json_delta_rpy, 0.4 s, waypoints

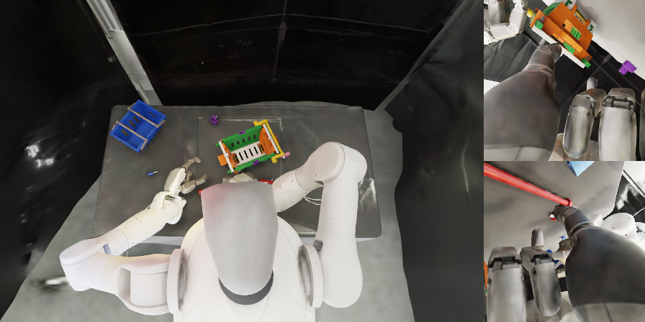R 304 59 61, -9 51 -86, -99 -17 0, 29, tips -49 -75 198, -46 -113 198, -25 -77 96, -5 -80 91, 13 -87 82. L 394 162 81, 40 -79 -46, 91 42 7, 58, tips -52 63 198, -51 132 199, -25 77 98, -4 79 93, 14 85 83. Camera 47 2 1210, 32 -1 -95, -3 -100 0

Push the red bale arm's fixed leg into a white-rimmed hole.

{"right": {"position": {"x": -9.2, "y": 2.6, "z": -15.5}, "rotation": {"roll": 0.6, "pitch": 0.0, "yaw": -0.4}, "grip": 0.29, "thumb": {"thumb_x": -0.4, "thumb_y": 0.7, "thumb_z": 0.2}}, "left": {"rotation": {"roll": 0.0, "pitch": 0.0, "yaw": 0.1}, "grip": 0.64, "thumb": {"thumb_x": 0.1, "thumb_y": 0.3, "thumb_z": 0.0}, "index": {"index_x": 0.3, "index_y": -0.7, "index_z": 0.0}}}
